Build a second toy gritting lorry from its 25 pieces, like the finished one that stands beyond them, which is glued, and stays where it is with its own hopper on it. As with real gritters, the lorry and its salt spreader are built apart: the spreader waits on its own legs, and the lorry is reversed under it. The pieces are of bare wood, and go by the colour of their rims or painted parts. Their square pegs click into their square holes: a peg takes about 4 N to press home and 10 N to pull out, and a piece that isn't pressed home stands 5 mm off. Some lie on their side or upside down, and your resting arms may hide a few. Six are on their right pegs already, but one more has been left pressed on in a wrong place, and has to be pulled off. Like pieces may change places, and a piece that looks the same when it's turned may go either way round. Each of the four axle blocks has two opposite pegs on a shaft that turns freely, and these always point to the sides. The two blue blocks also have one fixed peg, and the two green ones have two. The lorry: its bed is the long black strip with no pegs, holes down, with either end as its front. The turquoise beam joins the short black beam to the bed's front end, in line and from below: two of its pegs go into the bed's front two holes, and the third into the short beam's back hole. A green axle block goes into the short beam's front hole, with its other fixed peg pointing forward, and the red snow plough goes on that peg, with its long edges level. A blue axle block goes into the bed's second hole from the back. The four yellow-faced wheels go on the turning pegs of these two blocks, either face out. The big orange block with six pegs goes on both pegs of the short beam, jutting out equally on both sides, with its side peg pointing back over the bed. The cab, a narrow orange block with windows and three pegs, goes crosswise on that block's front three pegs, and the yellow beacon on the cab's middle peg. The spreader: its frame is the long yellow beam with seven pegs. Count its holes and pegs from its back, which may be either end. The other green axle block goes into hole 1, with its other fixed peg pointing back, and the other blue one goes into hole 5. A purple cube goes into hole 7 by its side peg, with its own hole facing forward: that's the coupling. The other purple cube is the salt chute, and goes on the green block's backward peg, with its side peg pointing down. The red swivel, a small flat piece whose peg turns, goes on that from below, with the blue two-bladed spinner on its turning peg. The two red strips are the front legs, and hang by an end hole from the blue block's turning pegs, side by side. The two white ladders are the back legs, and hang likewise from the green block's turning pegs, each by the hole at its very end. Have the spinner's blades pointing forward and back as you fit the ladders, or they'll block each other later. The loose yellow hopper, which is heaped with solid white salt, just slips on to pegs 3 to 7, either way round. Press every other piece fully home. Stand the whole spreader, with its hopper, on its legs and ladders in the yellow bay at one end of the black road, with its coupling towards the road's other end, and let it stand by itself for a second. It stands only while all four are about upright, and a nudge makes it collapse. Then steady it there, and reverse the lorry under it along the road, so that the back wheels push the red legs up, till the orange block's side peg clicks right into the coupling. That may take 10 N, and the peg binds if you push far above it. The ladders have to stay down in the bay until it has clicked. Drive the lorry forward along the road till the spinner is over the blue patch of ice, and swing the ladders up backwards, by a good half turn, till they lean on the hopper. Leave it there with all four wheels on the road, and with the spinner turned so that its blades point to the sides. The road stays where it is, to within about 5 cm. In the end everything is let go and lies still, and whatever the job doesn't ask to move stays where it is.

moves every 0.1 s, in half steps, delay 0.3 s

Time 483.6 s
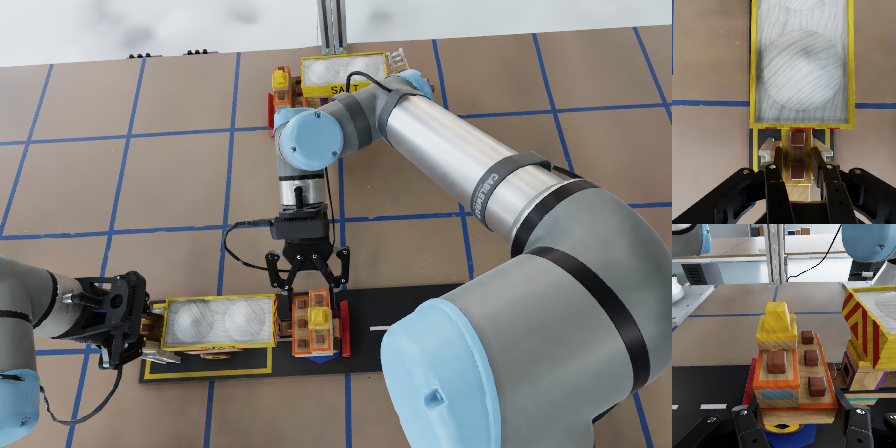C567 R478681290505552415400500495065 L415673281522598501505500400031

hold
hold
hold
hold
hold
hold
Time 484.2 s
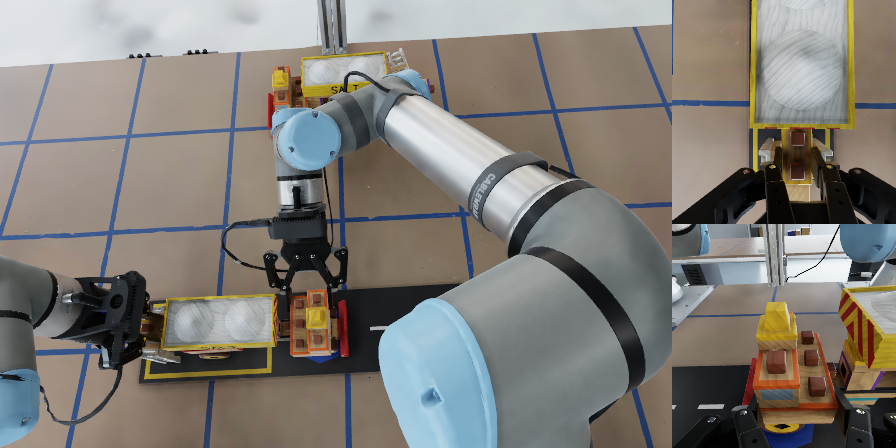C567 R477681290504552415400500495065 L415673281522598501505500400031

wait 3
R498502500
R496502499
R494502501
R494502501
R494502499
R494502499
R494502499
R494502499
R492502500
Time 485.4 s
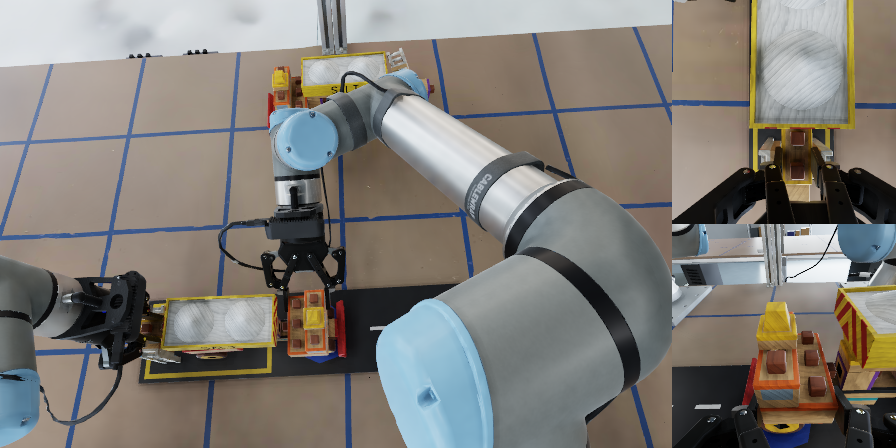C567 R476681290504552415400500495065 L415673281522598501505500400031

R492502500
R492502500
R492502500
R496502499
R496502499
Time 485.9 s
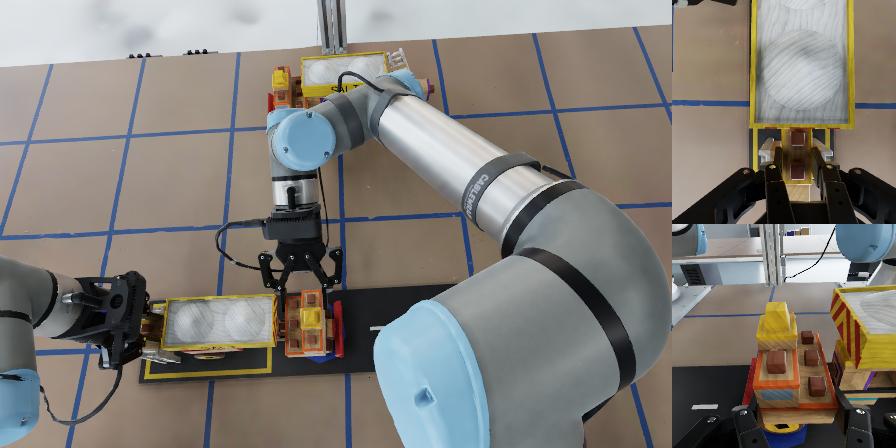C567 R475681290504552415400500495065 L415673281522598501505500400031

R496502499
hold
hold
hold
hold
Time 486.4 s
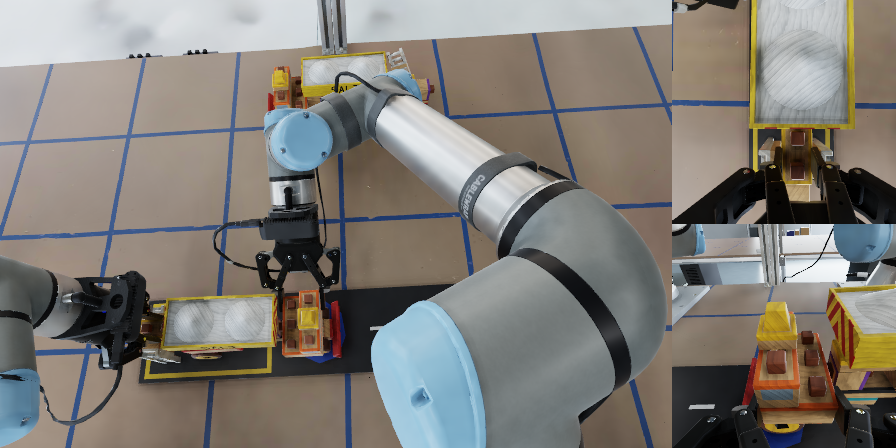C567 R474681290504552415400500495065 L415673281522598501505500400031

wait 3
R500502500
R498502500
R496502499
R494502501
R492502500
R492502500
R494502501
R492502500
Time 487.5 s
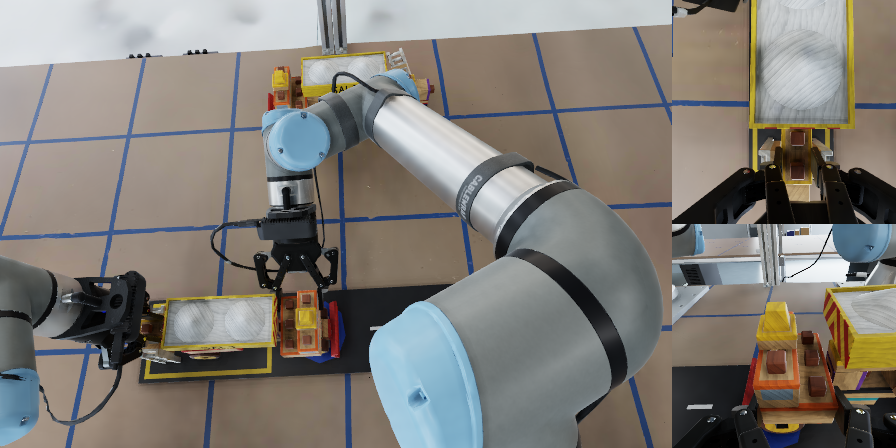C567 R473681289504552415400500495065 L415673281522598501505500400031

R492502500
R490502500
R490502500
R490502500
R492502500
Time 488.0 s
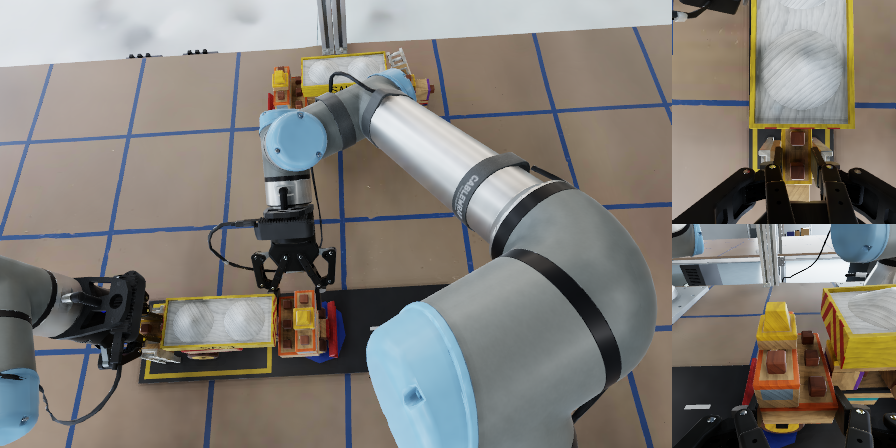C567 R472681289505552414400501495065 L415673281522598501505500400031

R492502500 L504500501
R494502499 L504500501
R494502499 L504500501
R494502499 L504500499
R494502499 L504500499
R494502499 L504500499
R494502499 L506502499
R494502499 L506502499
R494502499 L506502499
R494502499 L506502499
R494502499 L506500499
R494502499 L506500499
R494502499 L506500499
R494502499 L506500499
R494502499 L506502499
R496502499 L504502499
R498502500 L504502499
L504500499
R500502500 L506500499
R502502499 L506500499
R504502499 L506502499
R506502499 L504502499
R506502499 L504502499
R506502499
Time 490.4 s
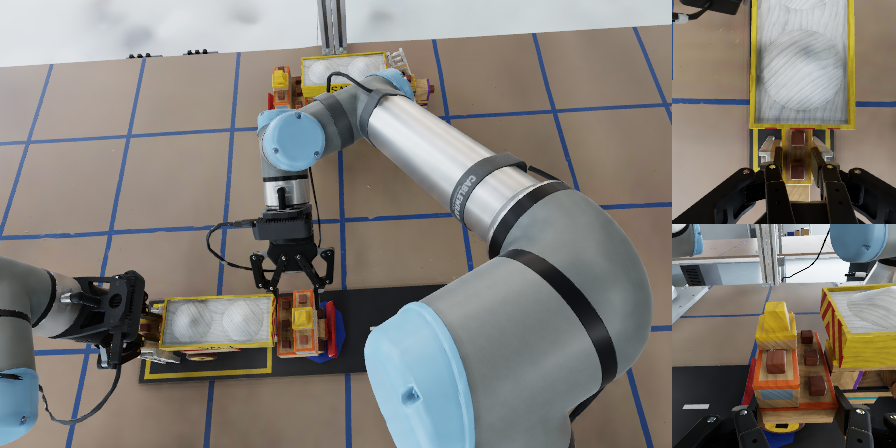C567 R472681289505552414400501495065 L415673281521598501505500400031

R504502499
R504502499
R504502499
hold
hold
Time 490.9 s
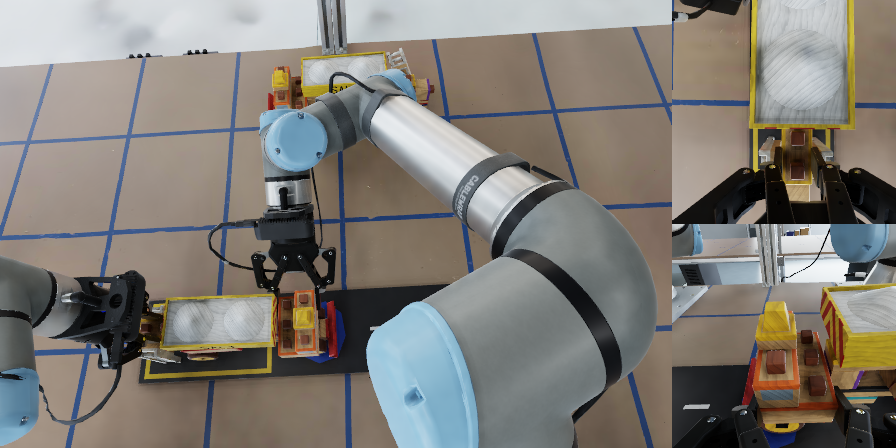C567 R472681289504552415400500495065 L415673281522598501505500400032

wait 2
R502502500
R502502500500500502490
R500502500
R498502500501502504490
R496502499
R494502499
R492502498
R492500498
R494500499
R494500499
R494500499
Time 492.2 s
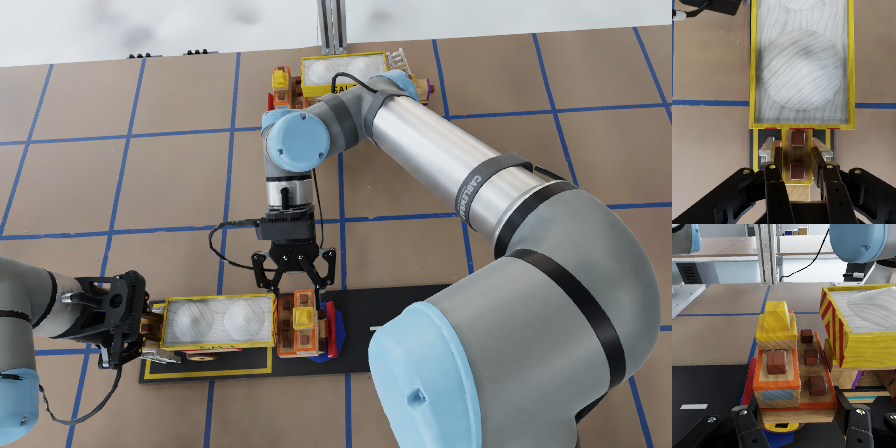C567 R472682289503552415400499496065 L415673281522598501505500400032

R494500499
R494500499
R494500499
R494500499
R494500499
R494500499
R496500499
R496500499
R496500499
R496500499
R496500499
R496500499
R496500499
R496500499
R499500498
R500500498
hold
R502500499
hold
R504500499
R506500499
R504500499
R504500499
R504500499
R504500499
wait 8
L500500500500500500520
L500498500500500500520
L500494500500500500520
L500490500500500500520
